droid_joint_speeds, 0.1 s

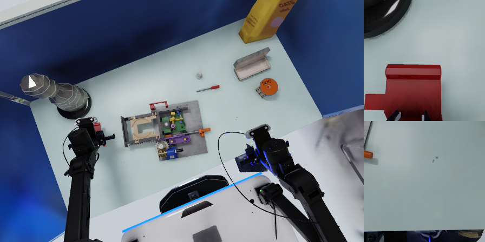R joints 8 55 60 -67 3 7, 222 -282 196, 48 -1 -88, -1 -100 0, 35. L joints -4 112 83 -27 -5 7, 496 270 77, 54 3 -84, -16 -98 -14, 20. Camera 284 -35 968, 14 -6 -99, -37 -93 0

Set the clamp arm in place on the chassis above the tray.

[0.00, 0.00, 0.00, 0.00, 0.00, 0.00, 0.60, 0.08, 0.01, -0.28, 0.29, 0.05, 0.08, 1.00]
